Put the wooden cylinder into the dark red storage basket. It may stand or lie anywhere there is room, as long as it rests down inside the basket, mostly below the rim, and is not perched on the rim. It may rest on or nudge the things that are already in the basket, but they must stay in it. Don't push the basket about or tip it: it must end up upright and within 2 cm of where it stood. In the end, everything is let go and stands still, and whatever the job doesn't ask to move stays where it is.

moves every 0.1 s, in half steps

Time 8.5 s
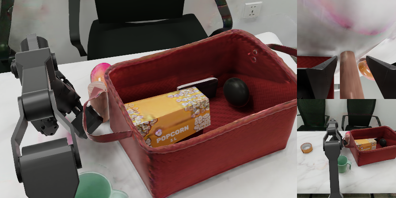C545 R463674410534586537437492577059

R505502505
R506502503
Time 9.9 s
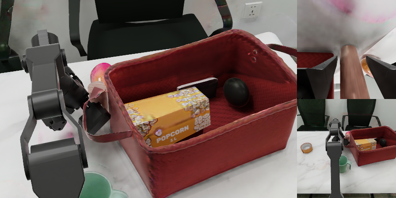C545 R468675413536586536440492579059

R504502503
R506502503
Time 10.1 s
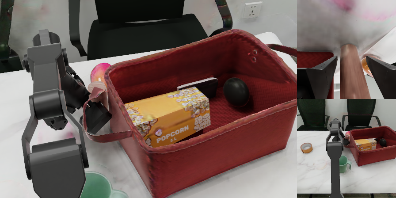C545 R468675413536586536440492580059

R507500505500502500500
R509500506
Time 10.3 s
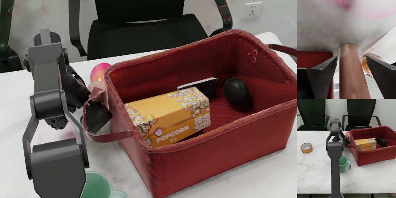C545 R469675414536586536440492580059

R508500503500504500500
R506502503
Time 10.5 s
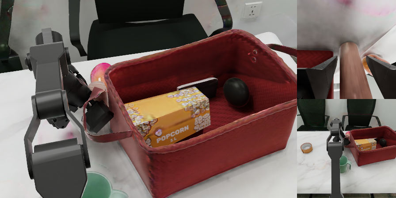C545 R469675414537586535441492580059

hold
hold
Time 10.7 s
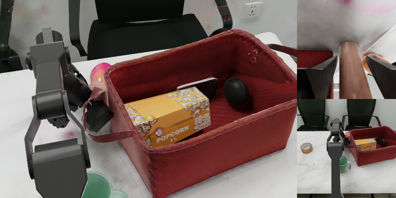C545 R470675414537586535441492581059

hold
hold
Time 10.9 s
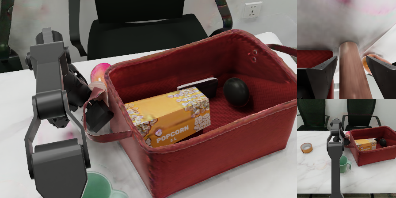C545 R470675414537586535441492581059

R500502500498500500460
R500500500500500500460
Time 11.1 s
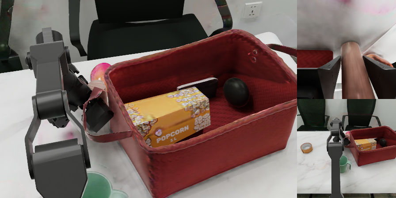C545 R470675414537586535441493581042

R500500500500500502460
R500502498500500500461
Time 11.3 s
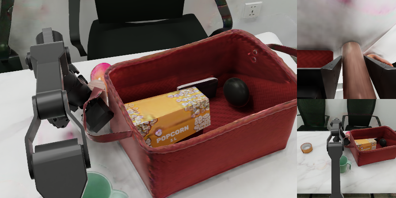C545 R470675414537586535442492581040

R500500500500500500461
R502500500500500500461
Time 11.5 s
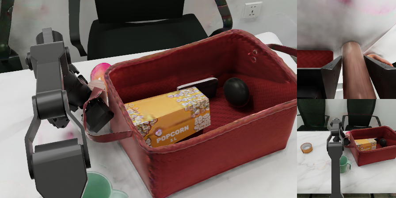C545 R470675414537586535442492581040

R493500495500498500490
R486500489500496500490
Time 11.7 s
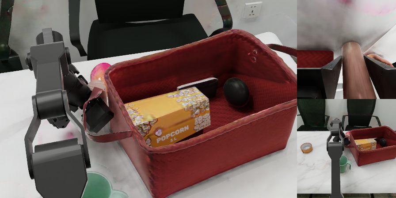C545 R469675414537586535441492581040

R478498484500494500490
R473496483498494500490
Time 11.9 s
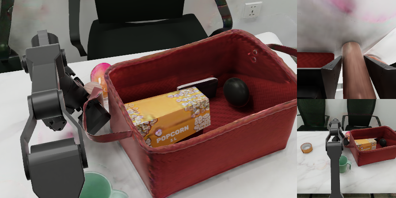C545 R467675412536586536440493579040

R476494486498494500490
R478494486498492500490
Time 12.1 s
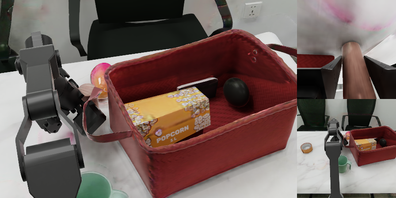C545 R464675411535587535438494578040

R480496486500492498490
R482498487498492498490
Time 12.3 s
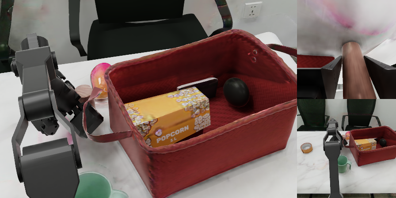C545 R463675409535587536436494576040

R482496489498492498490
R483496491498490498490
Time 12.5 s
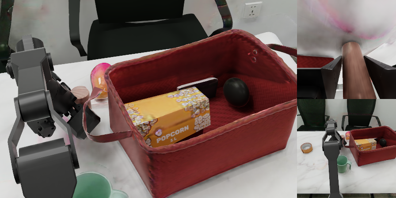C545 R461674408534587536433495574040

R484498489498490498490
R482498489498490498490
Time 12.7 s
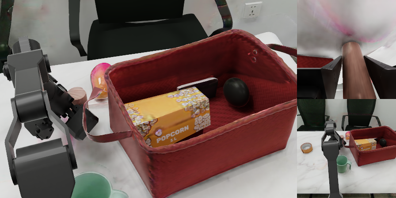C545 R459674407534587537431496572040

R483498491498492498490
R483496491498492498490
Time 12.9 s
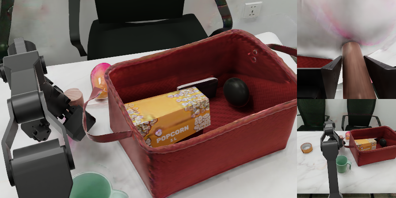C545 R458674406533587537429497570040

R483496491498492498490
R485496491498490498490
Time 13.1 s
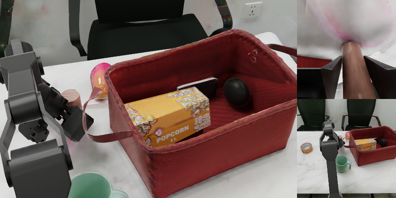C545 R456674405533587537427499568040

R485496491498490498490
R485496493498490498490
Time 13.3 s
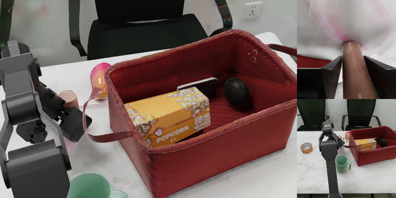C545 R455674404532587538425500566040

R483496491498492498490
R481498491498490498490
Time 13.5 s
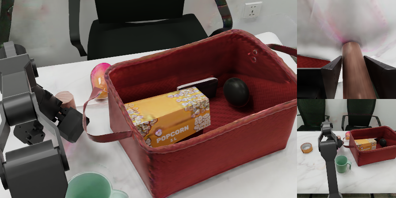C545 R453674403532587538423501563040

R481498491498490498490
R482498489500490498490
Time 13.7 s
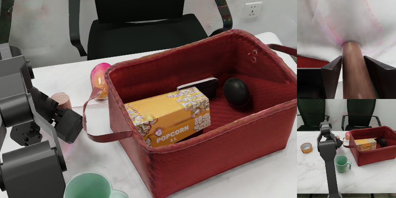C545 R451674402531587538420502561040

R480496488500492498490
R478498488500492498490
